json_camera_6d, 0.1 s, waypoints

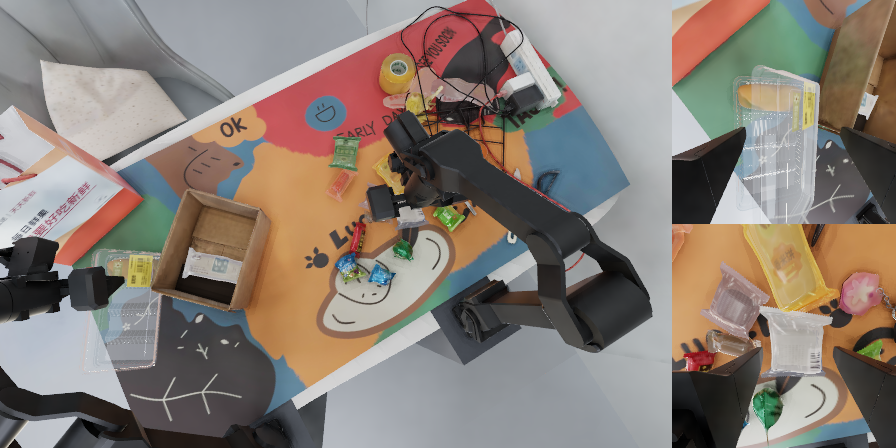R 151 -37 736, 0 22 98, 97 -22 5, 65. L -409 101 624, 29 -3 96, 95 -11 -29, 86. Camera 751, 0 -22 -98
{"right": {"position": [0.151, -0.037, 0.736], "rotation": [-0.224, -0.950, 0.215, 0.975, -0.219, 0.048], "gripper": 0.065}, "left": {"position": [-0.409, 0.101, 0.624], "rotation": [-0.114, -0.994, 0.000, 0.950, -0.109, -0.294], "gripper": 0.086}}

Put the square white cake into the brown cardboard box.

{"right": {"position": [0.152, -0.034, 0.751], "rotation": [-0.224, -0.950, 0.217, 0.975, -0.218, 0.048], "gripper": 0.064}, "left": {"position": [-0.410, 0.102, 0.624], "rotation": [-0.110, -0.994, 0.003, 0.953, -0.107, -0.285], "gripper": 0.086}}
